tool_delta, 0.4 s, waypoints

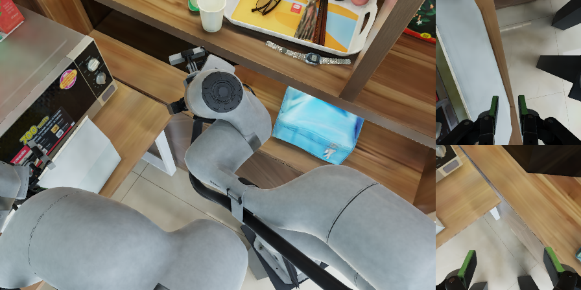R -65 708 473, -21 83 51, 91 -1 40, 85. L -427 766 221, 16 97 16, 75 -2 -66, 27. Camera 1037, 0 90 43, 100 0 0

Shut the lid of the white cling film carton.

R489478576497502503500 L476451535508492490474
